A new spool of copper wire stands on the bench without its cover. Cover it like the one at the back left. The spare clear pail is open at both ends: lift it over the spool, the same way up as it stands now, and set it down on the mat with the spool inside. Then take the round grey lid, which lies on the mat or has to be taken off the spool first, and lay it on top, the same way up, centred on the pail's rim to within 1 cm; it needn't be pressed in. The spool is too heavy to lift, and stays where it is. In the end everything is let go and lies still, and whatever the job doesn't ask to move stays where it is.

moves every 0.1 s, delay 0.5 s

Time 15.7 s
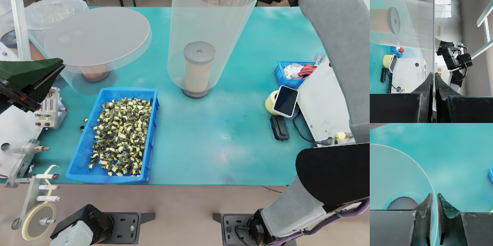C560 R544544376522531593595513473007 L442544311546500589501400499002

R496540516495500493495
R499538513496501494495
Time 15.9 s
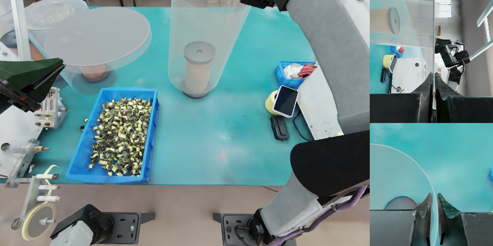C560 R543548379521533592596510474007 L442544311546500589501400499002

R501536511497501494495
R502535509498501495495
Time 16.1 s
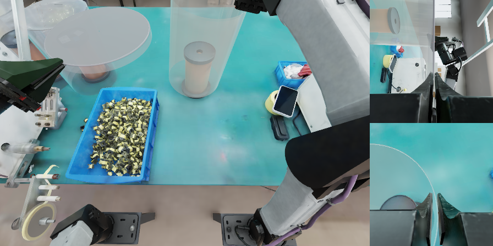C560 R542552382521535591597507476007 L442544311546500589501400499002

R502528508499502496495
R502520506499502496495
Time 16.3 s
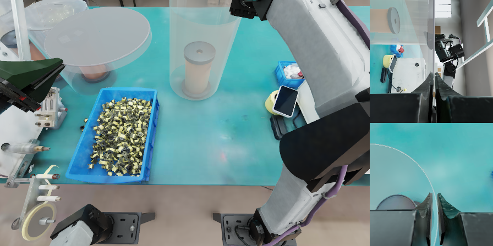C560 R540557384520537591597504477007 L442544311546500589501400499002

R503509505501502496495
R503506505501502497495
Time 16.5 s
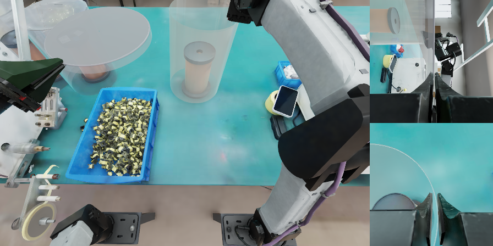C560 R540561384520538590597503477007 L442544311546500589501400499002

R503508504500502496531
R503510503499502496531
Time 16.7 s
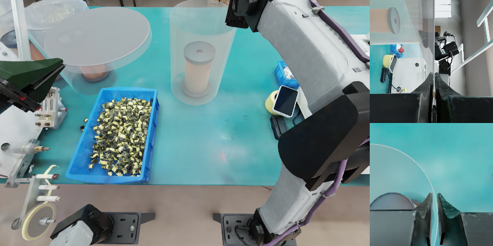C560 R540566385520540590597502477007 L442544311546500589501400499002

R504512502498502496523
R504518499495502496500
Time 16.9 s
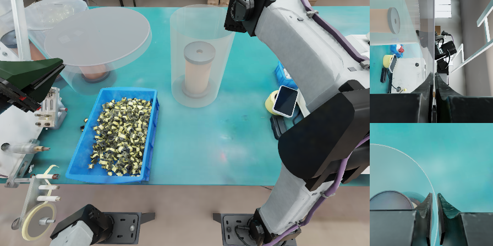C560 R540566385520539590597502478007 L442544311546500589501400499002

R504519497494501496500
R502517498495500497500
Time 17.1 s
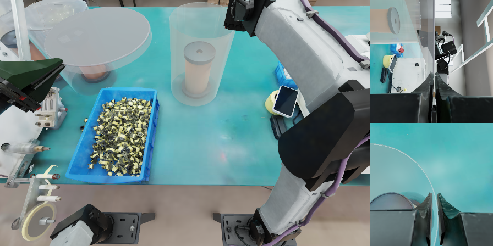C560 R540565386520537591597503478013 L442544311546500589501400499002

R501514498495500498500
R500500496498500498500
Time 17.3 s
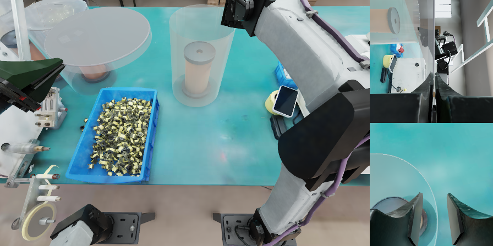C560 R540563387520535592597503477036 L442544311546500589501400499002

R499490495500500499500
R498485494501500499500
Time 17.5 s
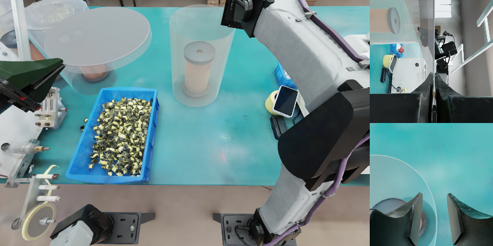C560 R540564387522535591597502476036 L442544311546500589501400499002

R499481493
R500477492503500500500
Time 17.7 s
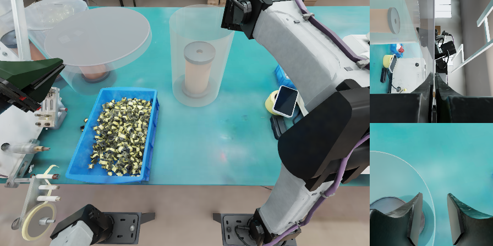C560 R541566386523536591597500476036 L442544311546500589501400499002

R501474492503500500500
R501473492504500500500
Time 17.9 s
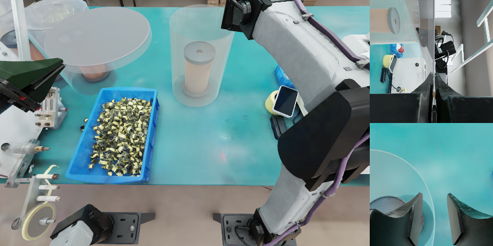C560 R540566386523536590597500475036 L442544311546500589501400499002

R501470491504500500500
R501468491505500500500
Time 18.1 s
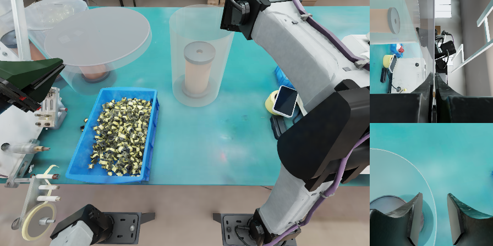C560 R540566386523536590597499476036 L442544311546500589501400499002

R501466490505500501500
R501468490505499501500
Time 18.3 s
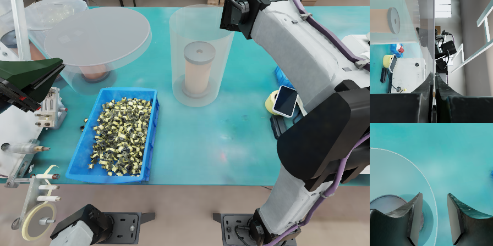C560 R540565386523536590597498476036 L442544311546500589501400499002

R502469490505499501500
R502470491505500501500
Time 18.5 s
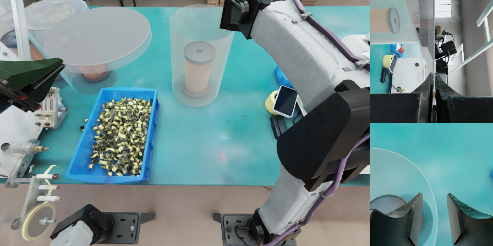C560 R540565386524536590597498475036 L442544311546500589501400499002

R502470491505500501500
R502470491505500502500
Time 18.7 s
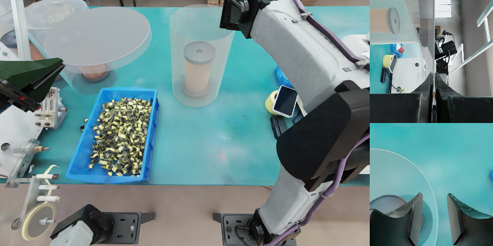C560 R539564386524535590597497475036 L442544311546500589501400499002

R501470491505500502500
R501472491504500502500
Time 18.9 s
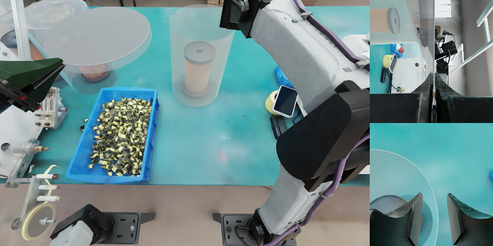C560 R539564386524535591597497476036 L442544311546500589501400499002

R501478493504499501500
R500490496
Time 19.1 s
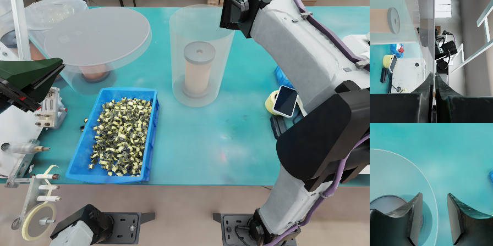C560 R540564386524535590597497476036 L442544311546500589501400499002

R499503500
R499511503
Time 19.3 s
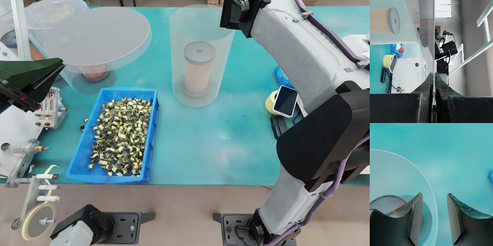C560 R540562385524534591597497475036 L442544311546500589501400499002

R498513503497500500500
R498512503497500500500
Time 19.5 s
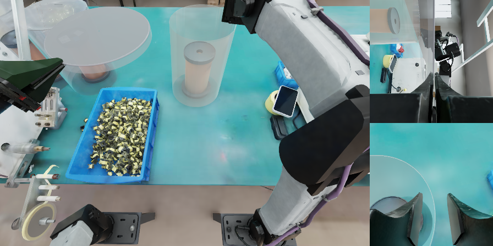C560 R540557384524532592597498475036 L442544311546500589501400499002

R499512503
R499511503
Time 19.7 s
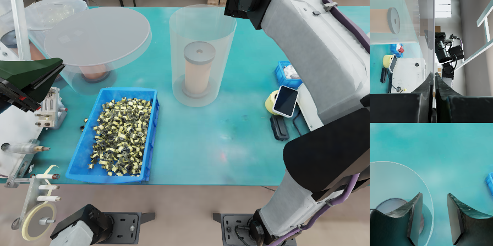C560 R540553382524529593597500475036 L442544311546500589501400499002

R499511504
R498510504
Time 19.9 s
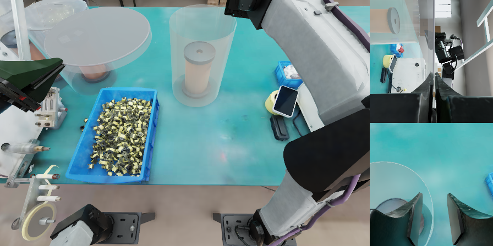C560 R540553382524529593597500475036 L442544311546500589501400499002

R498510503
R499507503
R499502501
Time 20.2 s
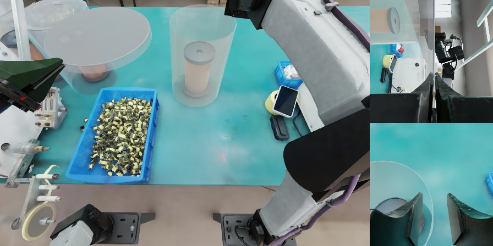C560 R540554382524530593597500475036 L442544311546500589501400499002

hold
R499497500
R500497500
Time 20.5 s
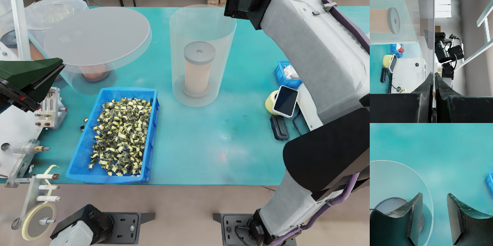C560 R540555383524531592597499475036 L442544311546500589501400499002

R500497500
R500498500
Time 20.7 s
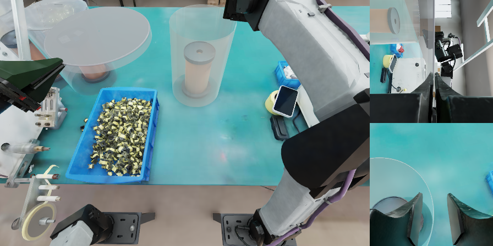C560 R540557383524532592597498475036 L442544311546500589501400499002

R500498500
R500498500
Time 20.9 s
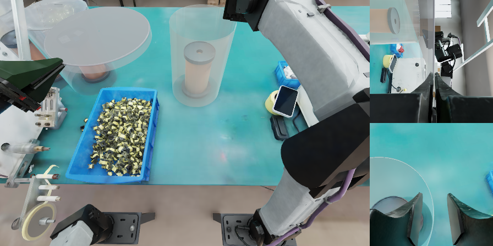C560 R540557383524532592597499475036 L442544311546500589501400499002

R500498500
R500498500
R509497491500499500514 L510500511501503499499
R518496482499499501514 L520500523502505499499
R521495478498499501509 L523499526502506500499
R527485471 L523497530503505500499
R531478467501500501500 L521495533503503500499
R527480467 L521491528505502501499
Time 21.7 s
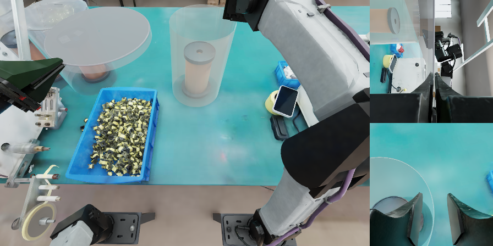C560 R540557383524532592597499475041 L442544312546500589501400499002

R527482468500499500538 L524490529506503501499
R527489468498499500538 L524490531506502500499
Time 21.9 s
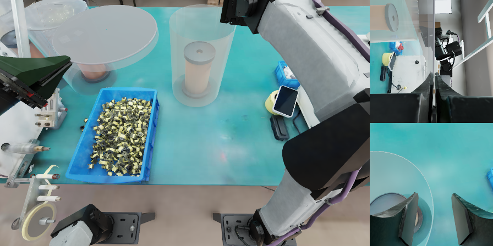C560 R541560382523535591597498476050 L447545314551499586501400499002

R523494471497498499523 L522492529505502500499
R524495470496498499500 L524493529504502500499
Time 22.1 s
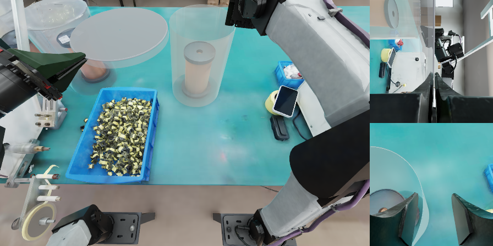C560 R544560379523536590597499476050 L450547319555501584499400502002

R524495469496497499500 L525492530504501500499
R521495470497498499500 L524491527505501500499
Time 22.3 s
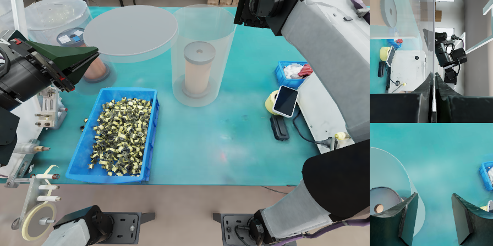C560 R549555374524535591597500475064 L455546325559501581500400501002

R522494468497498499500 L526493528504501500499
R522493468497497498500 L526495530504501500499
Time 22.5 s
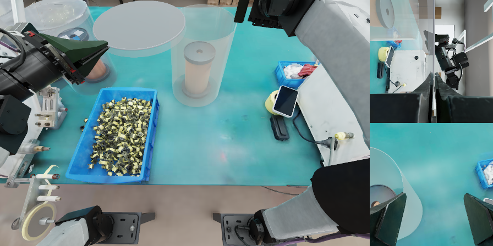C560 R552555371524536590597501474086 L459547328561500579500400500002

R520494470497497498500 L525494528504501500499
R514496477498497498500 L527496528504501499499
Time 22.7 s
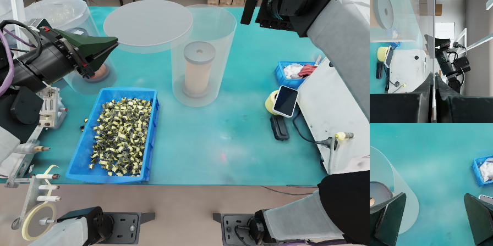C560 R557555367524538589597501474087 L464547334563501578500400501002

R505498484498497498500 L528497529504501499499
R501500489498497499500 L526496526504501499499
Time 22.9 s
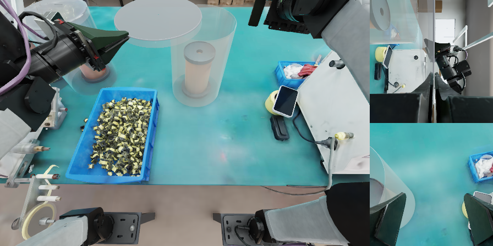C560 R560554364524539589596501474087 L468547338565501576500400501002

R502500490 L528498528504501499499
R502499490 L527499526503500499499
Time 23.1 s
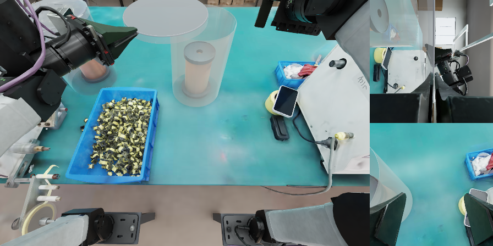C560 R563553361524540589596501474087 L472547342566501575500400501002

R503498491 L527498526504500499499
R503497492 L519497517503500499499
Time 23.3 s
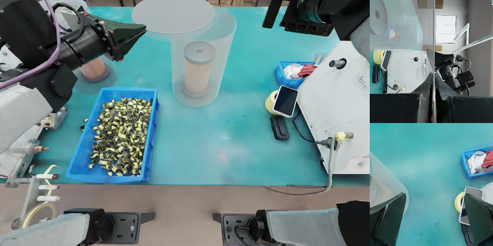C560 R565552359523540589597501474087 L477548347567501574500400501002

R502496493 L514497515503499499499
R501497496 L513496513504499499499
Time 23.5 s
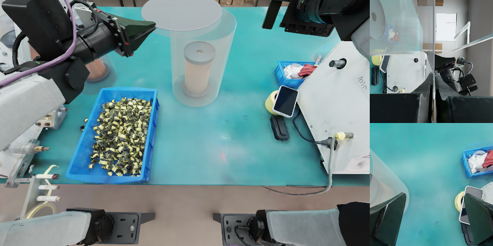C560 R565553359523541588597501475087 L481549351569502573501400502002

L515497514504500499499
R500503501 L516499512503500499499
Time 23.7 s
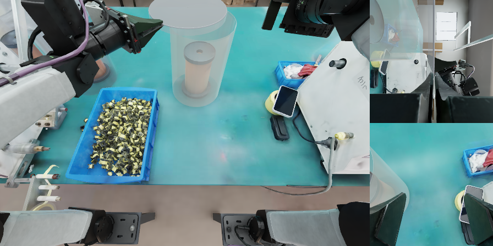C560 R565554358522542588597500476087 L486550355569502572501400502002

R500503501 L513499510
R500502501 L511497508503500499499
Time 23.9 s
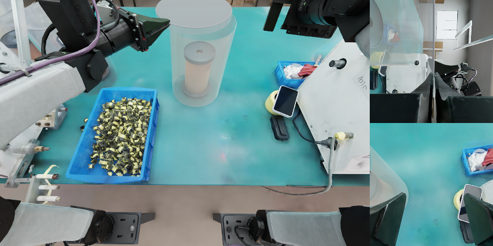C560 R565552357522541588597500476087 L488551357570502572501400502002

R500502501 L511496508503500498499
R500502501 L511497508503500498499
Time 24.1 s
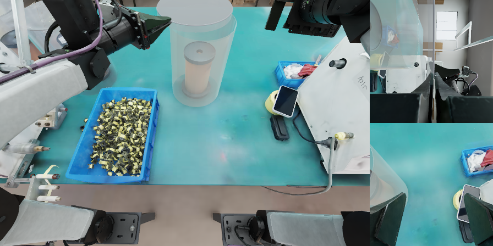C560 R565552356522541589597499476087 L489551359570502572501400501002

L512498508503500499499
L510497506503500499499
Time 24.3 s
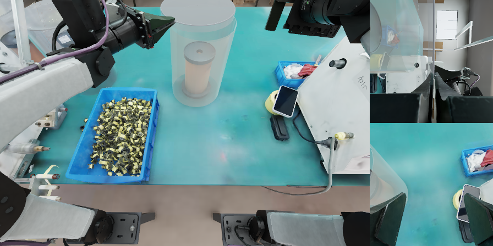C560 R565552356522541589597499476087 L491552361570502571501400502002

L507496505503500498499
L506495503503500498499
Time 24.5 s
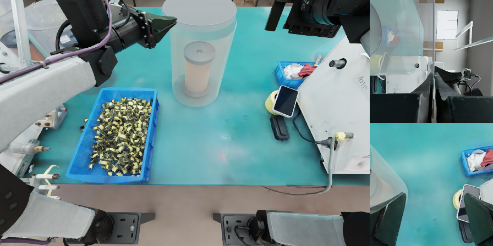C560 R565552356522541588597499476087 L492552361570502571501400502002

L505496503503500499499
L505496502
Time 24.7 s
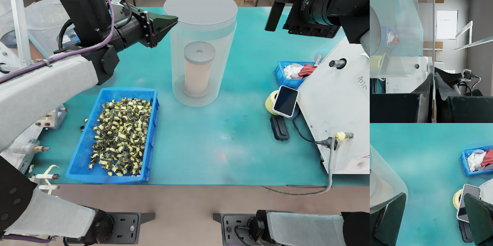C560 R565552356522541588597499476087 L493553362570502571501400502002

L505496502
L505497501
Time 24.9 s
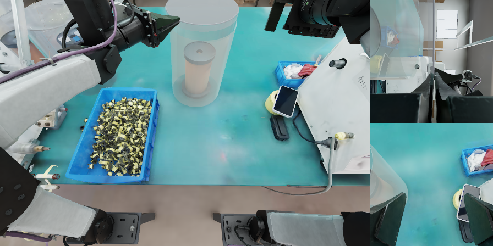C560 R565552356522541588597499476087 L494553363570502571501400502002

L503497501
L501498501
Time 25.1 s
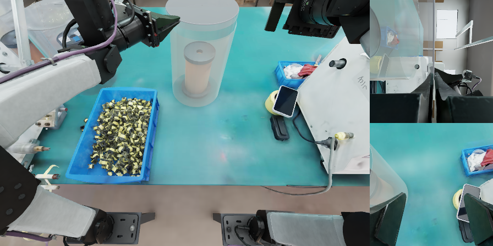C560 R565552356522541588597499476087 L494553363570502571501400502002

L500498501
hold
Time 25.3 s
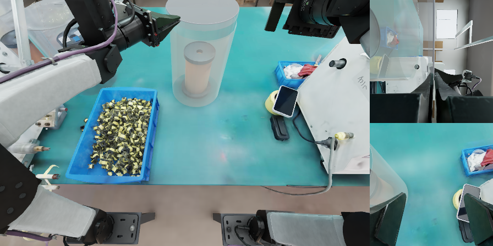C560 R565552356522541588597499476087 L494552363571501571501400501002

hold
hold
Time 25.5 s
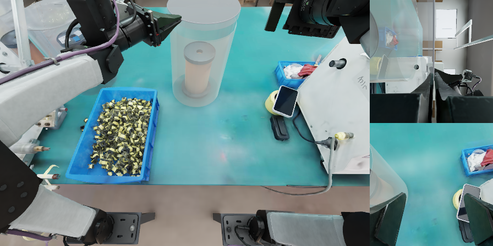C560 R565552356522541588597499476087 L495552363571500571500400500002

hold
L501512501
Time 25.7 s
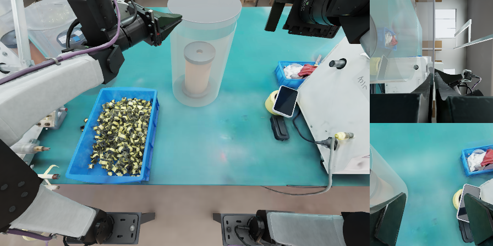C560 R565552356522541588597499476087 L495552363571499571500400499002

L501523502
L502529502
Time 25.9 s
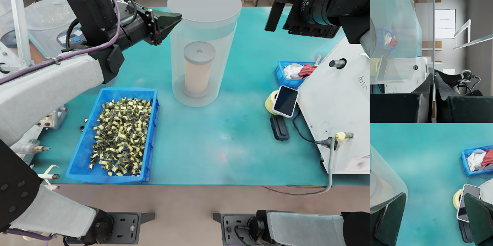C560 R565552356522541588597499476087 L495551364570499571500400499002

L501534501
L501531500497500500499
L500525499
L500517498
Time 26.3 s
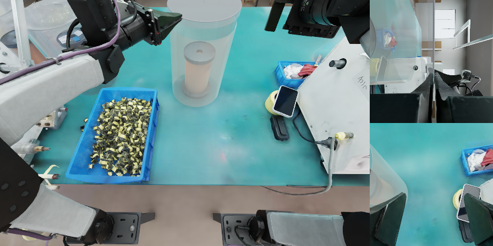C560 R565552356522541588597499476087 L495551364570498571499400497002

L500514497
L500513497
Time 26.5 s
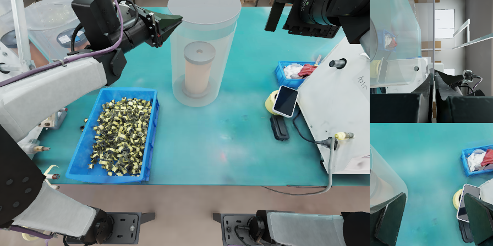C560 R565552356522541588597499476087 L495555365570498571500400497002

L500514497497500501499
L500515497496500501514
